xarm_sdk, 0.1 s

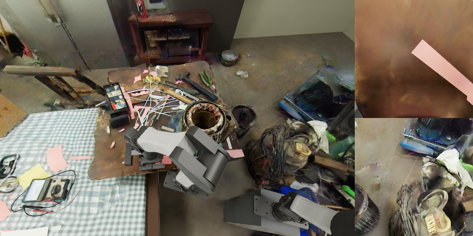R 310 -308 211, 70 -27 -66, -36 -93 1, 46. L 73 322 14, -1 -1 -100, 93 36 -1, 64. Camera -122 191 728, 51 15 -84, 27 -96 -1
right.set_servo_cartesian([309.7, -307.9, 210.7, 179.3, -48.9, -20.4])
right.set_gripper_position(534)
left.set_servo_cartesian([73.4, 321.9, 13.9, -179.3, 0.3, 110.9])
left.set_gripper_position(733)

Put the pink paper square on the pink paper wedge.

right.set_servo_cartesian([309.5, -307.7, 210.7, 179.3, -48.9, -20.4])
left.set_servo_cartesian([73.9, 324.1, 10.9, -179.4, 0.3, 109.9])
left.set_gripper_position(731)
